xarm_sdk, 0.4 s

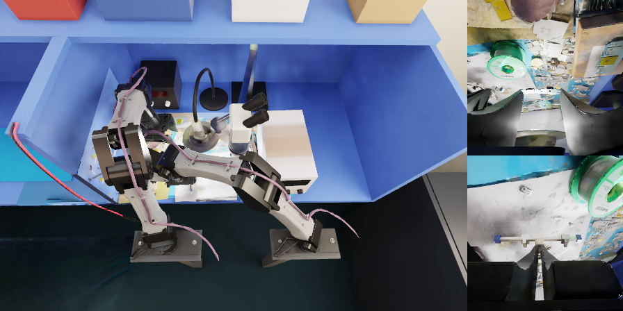R 226 153 36, 29 1 -96, 96 4 29, 4. L 360 233 89, 4 -15 -99, 100 -7 5, 50. Camera -117 33 852, 46 -3 -89, -2 -100 2
right.set_servo_cartesian([225.7, 152.7, 35.9, 163.2, 0.3, 92.3])
right.set_gripper_position(38)
left.set_servo_cartesian([360.3, 233.0, 89.0, 177.2, 8.1, 85.3])
left.set_gripper_position(492)

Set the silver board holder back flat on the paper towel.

right.set_servo_cartesian([221.3, 147.5, 36.4, 164.9, 0.2, 78.2])
right.set_gripper_position(0)
left.set_servo_cartesian([360.3, 232.8, 89.0, 177.2, 8.2, 85.3])
left.set_gripper_position(356)
